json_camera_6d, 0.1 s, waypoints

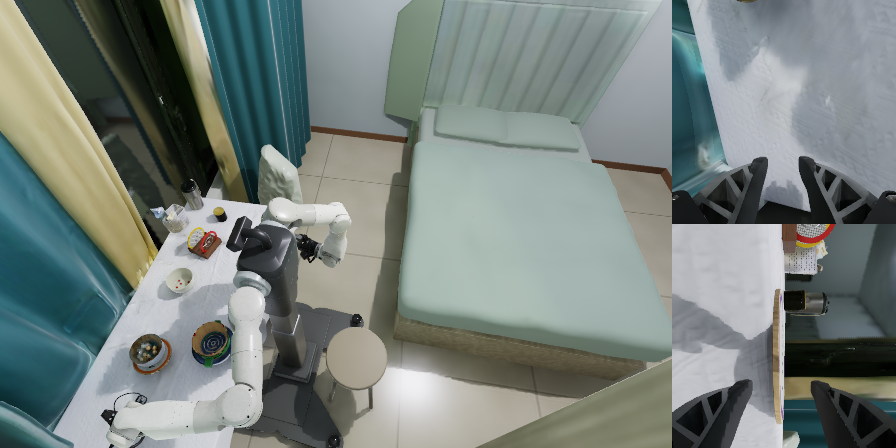R -233 75 1895, -89 -34 31, -2 -64 -77, 44. L -709 661 1171, -51 42 75, 79 58 21, 23. Camera 1519, 0 -63 -78
{"right": {"position": [-0.233, 0.075, 1.895], "rotation": [-0.462, 0.687, -0.561, -0.023, -0.642, -0.767], "gripper": 0.044}, "left": {"position": [-0.709, 0.661, 1.171], "rotation": [0.342, -0.698, 0.628, 0.787, 0.578, 0.214], "gripper": 0.023}}

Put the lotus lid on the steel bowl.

{"right": {"position": [-0.239, 0.071, 1.897], "rotation": [-0.463, 0.686, -0.562, -0.028, -0.644, -0.764], "gripper": 0.044}, "left": {"position": [-0.709, 0.662, 1.171], "rotation": [0.341, -0.700, 0.628, 0.788, 0.577, 0.215], "gripper": 0.024}}
